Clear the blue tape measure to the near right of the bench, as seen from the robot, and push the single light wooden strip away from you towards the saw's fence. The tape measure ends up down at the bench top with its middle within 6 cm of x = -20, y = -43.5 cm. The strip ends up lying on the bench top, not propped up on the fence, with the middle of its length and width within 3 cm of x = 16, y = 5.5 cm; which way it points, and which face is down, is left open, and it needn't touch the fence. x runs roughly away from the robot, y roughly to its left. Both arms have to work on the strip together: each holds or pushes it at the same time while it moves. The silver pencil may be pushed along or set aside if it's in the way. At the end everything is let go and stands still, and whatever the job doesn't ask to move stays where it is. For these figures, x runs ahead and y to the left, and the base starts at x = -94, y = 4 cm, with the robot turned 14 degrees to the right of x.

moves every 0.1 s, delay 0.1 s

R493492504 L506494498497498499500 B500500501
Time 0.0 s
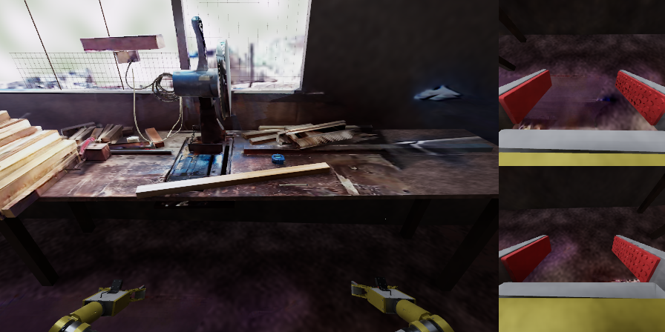C532 R605708377500568573600504497084e609650236 L393711376497570572600505500085e390650237 E500532

R489481510500500499500 L509486497494497499500
R478469517e508499524 L518474496493497499500
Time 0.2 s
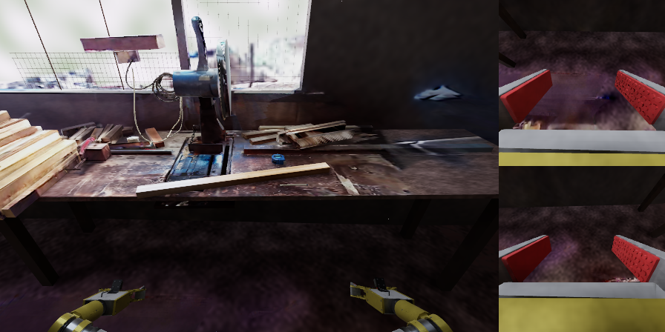C532 R603707377500569572600503497084e609650238 L394710375495573569600504502084e392650238 E500532

R471461521500499500500e511497532 L523468494493497499500
R469455524 L529463494494497499500
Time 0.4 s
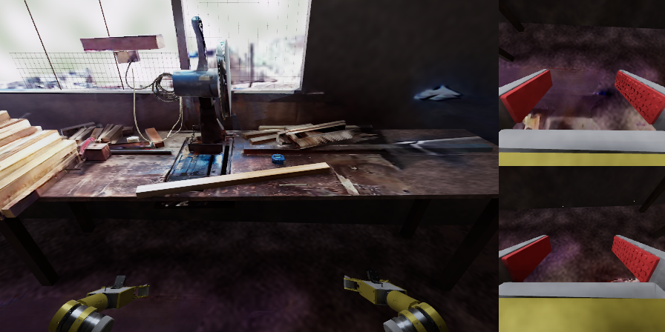C532 R597701380499570572600504497084e609650243 L399705373495577564600502505084e395650242 E500532

R466452526501500499500 L531460493494496499500
R464452526e493491546 L533459492494496498500
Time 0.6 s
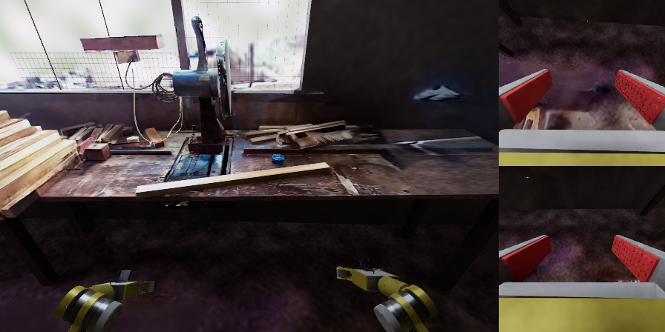C532 R590693385499570571600502499084e608649251 L405698370494580559600502507084e401650247 E500532

R463452526500499500500e498487550 L533459492494497498500e513493536
R467453526 L531458493493497498500e507490542
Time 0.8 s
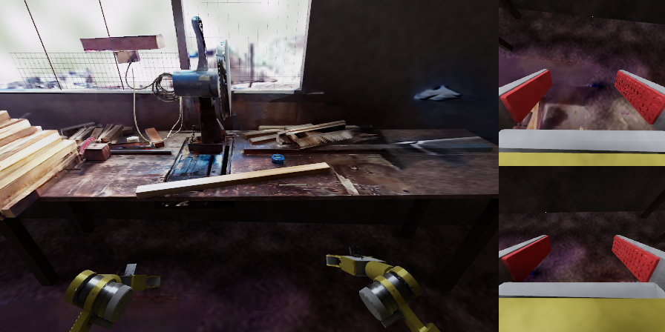C532 R582683390499571571600503498084e605647260 L413689368494584554599501510084e407649253 E500532

R465451527 L528457494493497499500
R464452526501500500500 L526453496494497499500
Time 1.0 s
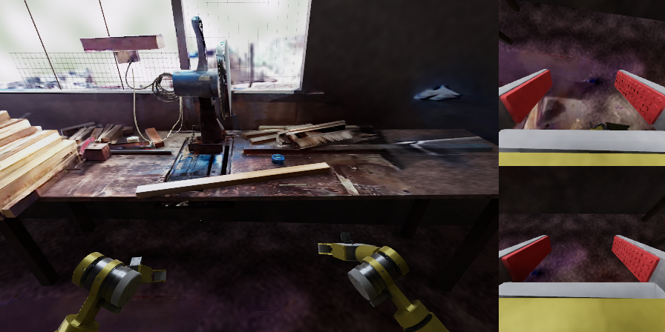C532 R574674395499571570600502500084e602644270 L419681365494587549599500512084e409646262 E500532

R464452526e488472549 L522451496494496499500e512477549
R465452525500500500500e492467550 L514448499494496498500e504472553
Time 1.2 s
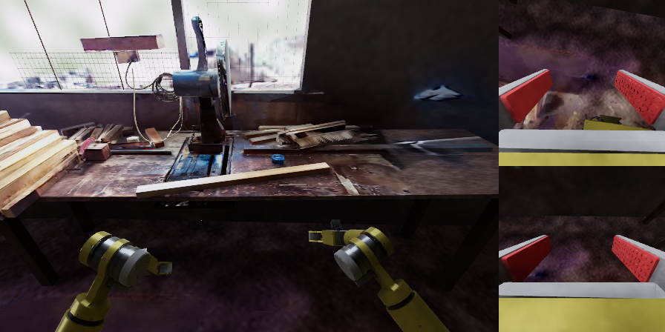C532 R566665399499572570600502500084e597639279 L425672363494590543599499515084e414642271 E500532

R468452525 L505446503494497499500
R464451526501499499500 L502445504497498500500
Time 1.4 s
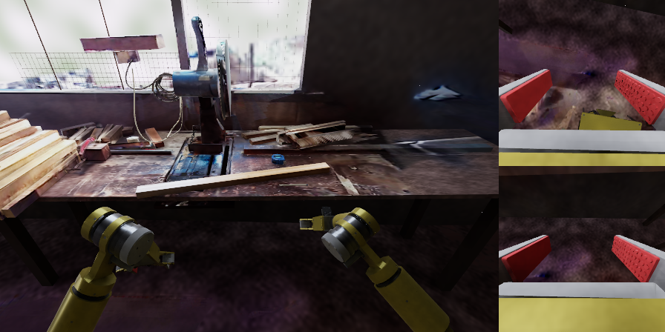C532 R559656404499572569600501500084e594632289 L427661362493592538598500517084e416636282 E500532

R464453525e485455541 L500445504e498469538
R466454524500500500500e490452539 L498450504e491471534
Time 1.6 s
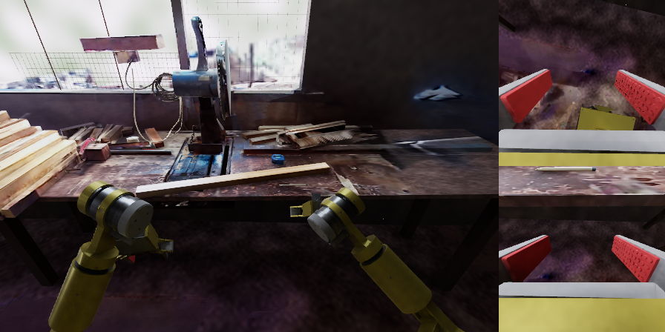C532 R550647409498573569600501501084e589624297 L428650362493593536598500519084e418629290 E500532

R471456524 L495454504
R476464518 L496466501
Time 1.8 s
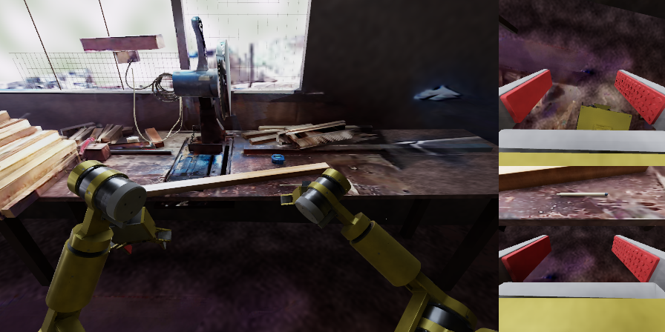C532 R543639413499573568600500502084e586614304 L428640362493593536598500518084e417623297 E500532

R482473513500500500500e497465519 L497476500
R493486508e506478514 L497488500e491492509
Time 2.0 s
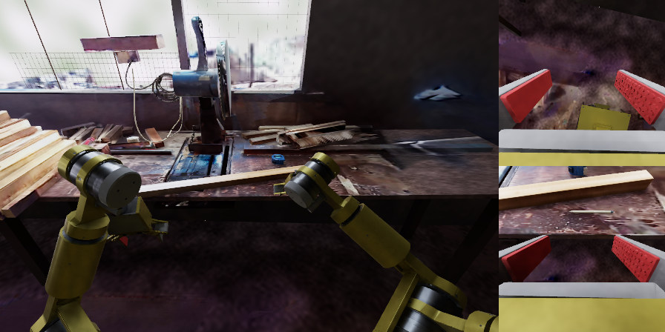C532 R537633416499574568600500502084e583607308 L428634362493593536598500518084e418619300 E500532

R503492506 L498496501e489498505
R503498502 L496499502
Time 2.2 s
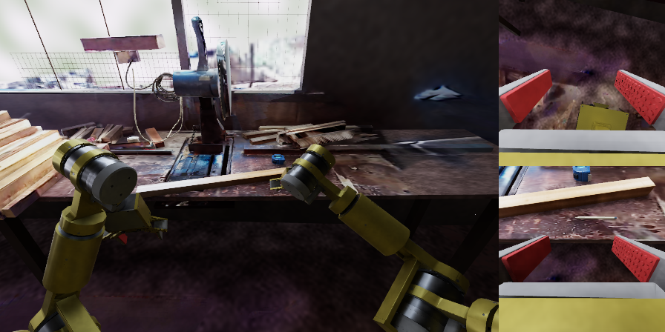C532 R536630418498573568600500502084e583602311 L428632362494593536598500518084e417617302 E500532

R502498502 L497500502
R502498502 L498500502
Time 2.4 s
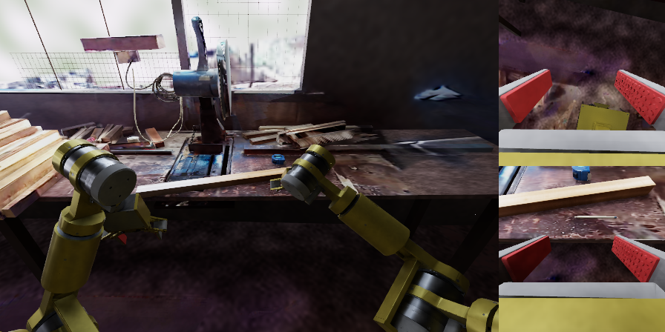C532 R536630418499574568600500502084e583602311 L428632362493593536598500518084e416617302 E500532

R503497502 L498499501
R502499501
hold
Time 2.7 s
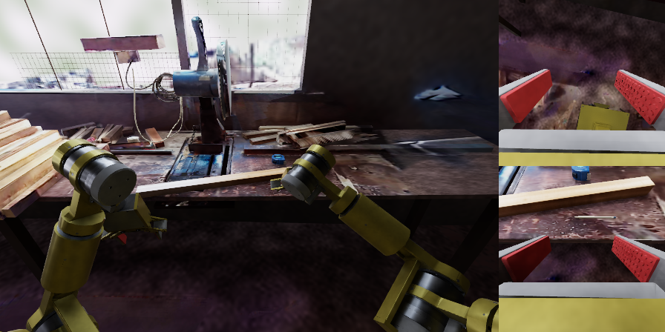C532 R537630418499574568600500502084e584602311 L428632362493593536598500518084e416617302 E500532

B505500500
B510500500
B515501500
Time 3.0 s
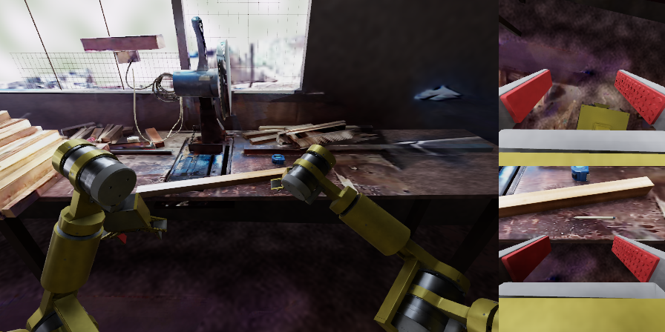C532 R537630418499573568600500502084e584602311 L428632362493593537598500518084e416617302 E500532

B518501500
B519501500
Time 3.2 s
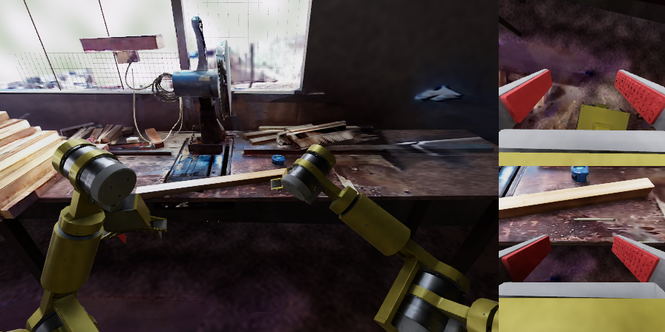C532 R537628422499573568600500502084e584601315 L428631366493593537598500518084e416616306 E500532

B519501500
B519501500
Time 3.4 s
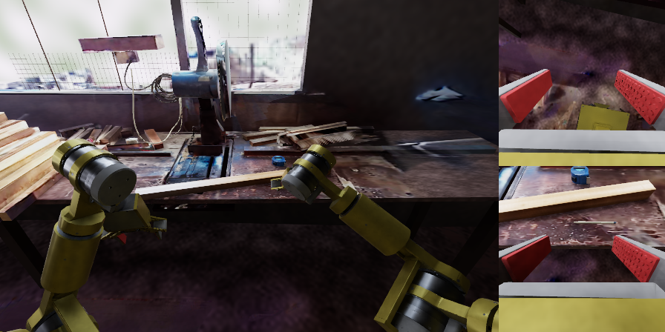C532 R538631418499573568600500502084e585604311 L429634362493593537598500518084e417619302 E500532

B519501500
B519501500
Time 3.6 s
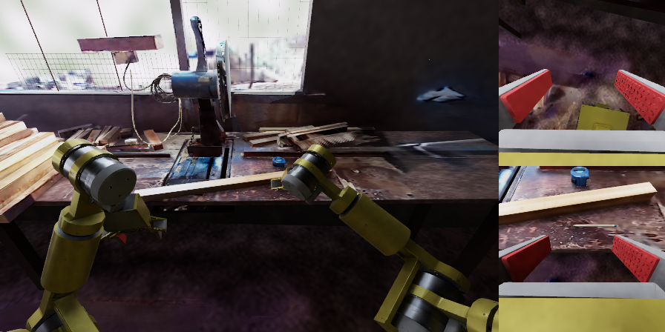C531 R540627420499573568600500502084e587600313 L431629364493593537598500518084e419614304 E500532

B519501500
B519502500
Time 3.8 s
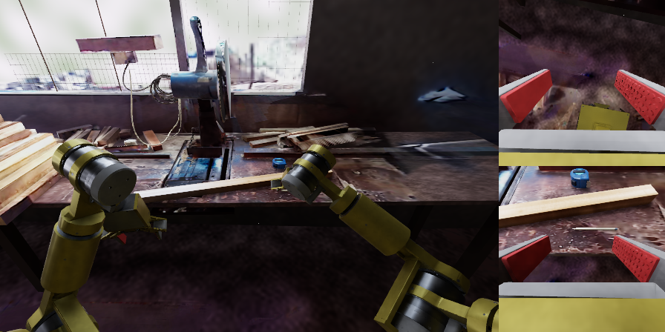C531 R543626423499573568600500502084e590599316 L434628367493593537598500518084e422613307 E500532

B519502500
B519502500
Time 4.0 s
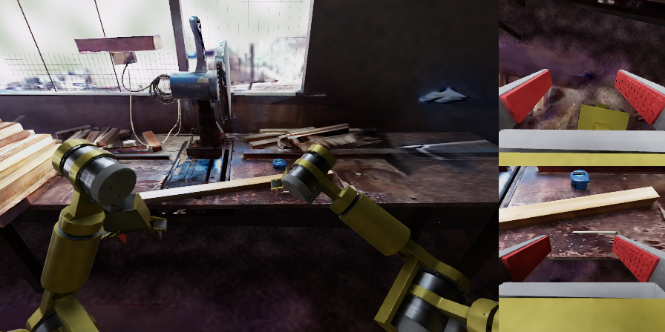C531 R537627421499573568600500502084e583600314 L427629365493593537598500518084e416614305 E500532

B519501500
B519501500
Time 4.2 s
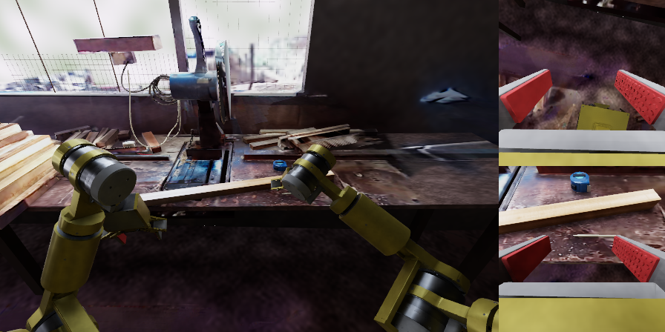C531 R537626420499573568600500502084e584599313 L427628364493593537598500518084e416613304 E500532

B519501500
B519501500
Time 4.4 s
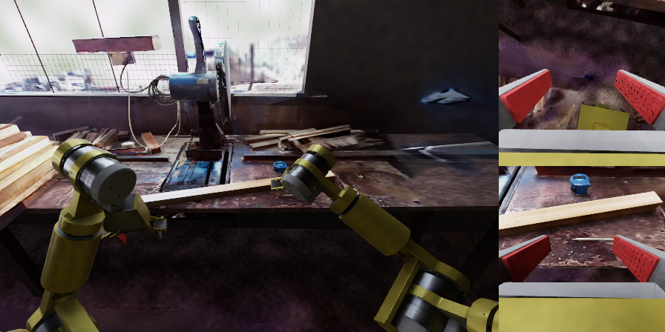C532 R536627418499573568600500502084e583600312 L427629363493593537598500518084e415614303 E500532

B519502500
B519502500
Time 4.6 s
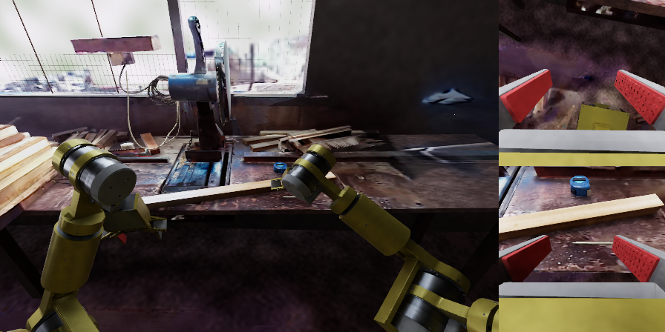C531 R538627415499573568600500501084e584600308 L428629360494593537599500517084e416615300 E500532

B519502500
B519501500
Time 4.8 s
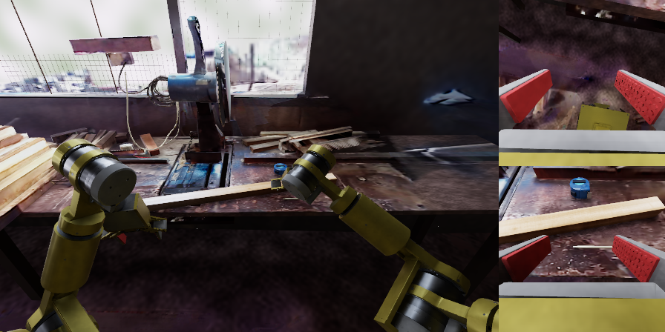C531 R533627424499573568600500501084e579600317 L423629369493593537598500518084e411614309 E500532

B519501500
B519501500
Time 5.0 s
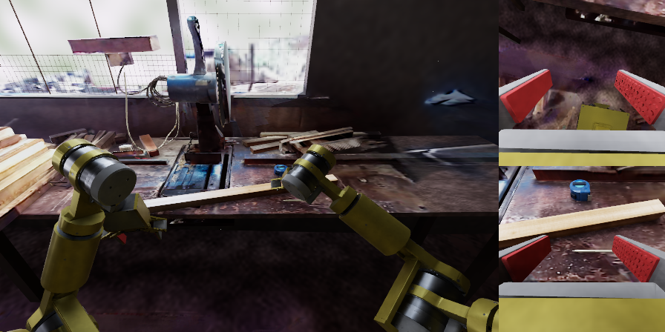C532 R539629420499573568600500502084e586602313 L430631364493593537598500518084e418616304 E500532

B519501500
B519501500
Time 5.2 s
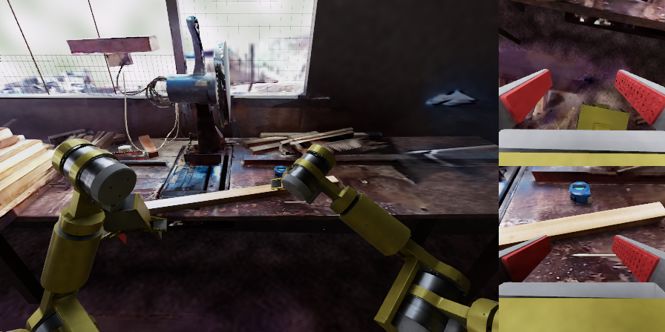C531 R537628419499573568600500501084e583600312 L427630364493593537598500518084e415615304 E500532

B519501500
B519502500
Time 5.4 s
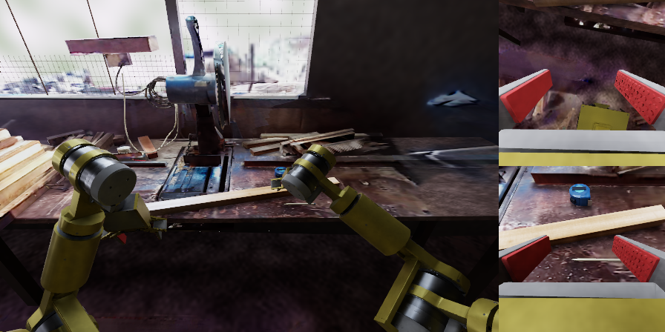C531 R537625420499573568600500502084e584598314 L428627364493593537598500518084e417613304 E500532

B519502500
B519502500
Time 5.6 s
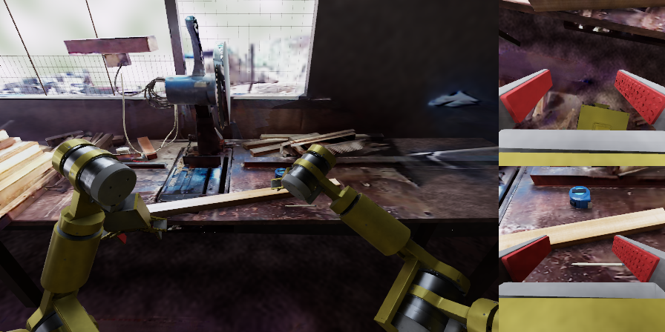C531 R537624422498573568600500503084e585597316 L428627365493593536598500519084e417612305 E500532

B519501500
B519501500
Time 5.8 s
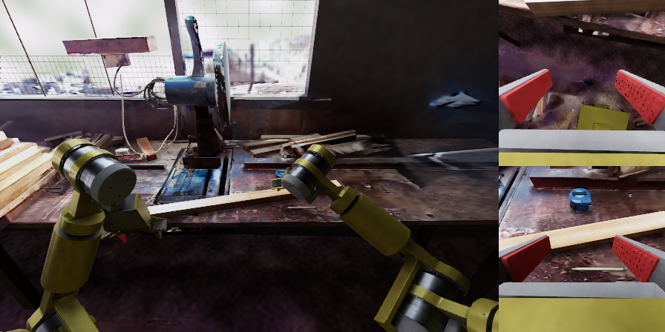C532 R540627419499573568600500501084e587599312 L431629364493593537598500518084e419614304 E500532

B519501500
B519501500
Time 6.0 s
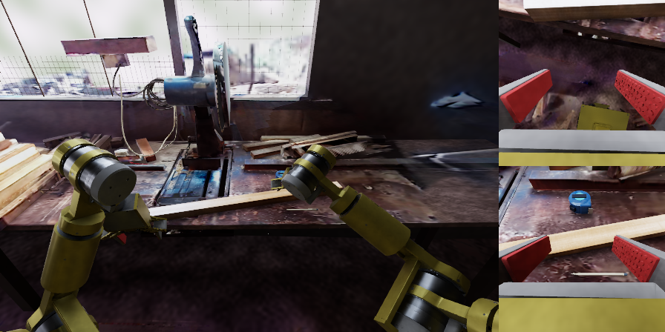C532 R535627418499573568600500502084e582600311 L426629362493593537598500518084e414614302 E500532

B519501500
B519502500
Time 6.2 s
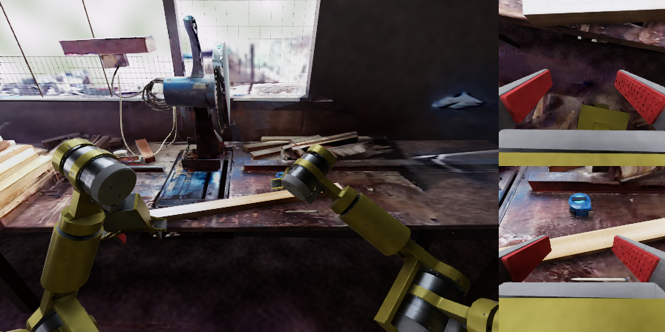C531 R538627422499573568600500502084e586600315 L429629366493593537598500518084e418614306 E500532

B519502500
B519502500
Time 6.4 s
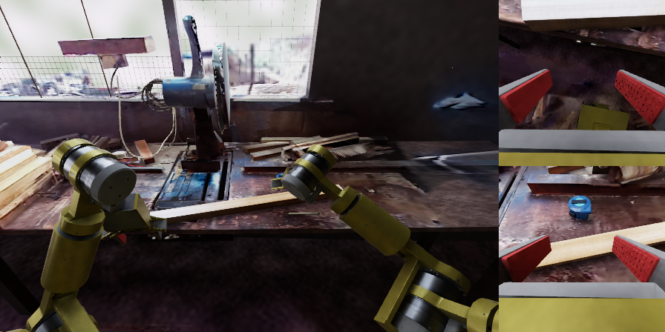C532 R537625419498573568600500502084e584597312 L428627363493593536598500519084e417612302 E500532

B519501500
B519501500
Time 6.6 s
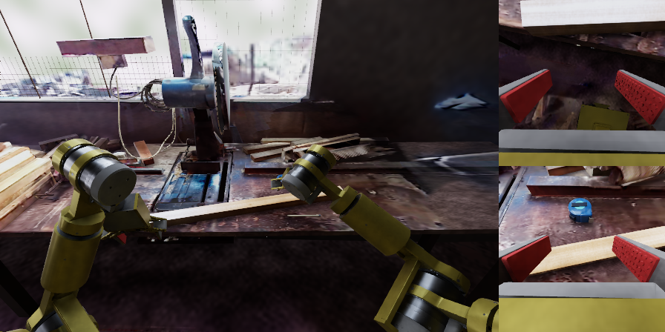C532 R538629420499573568600500502084e586602313 L429632364493593537598500518084e418617304 E500532

B519501500
B519501500
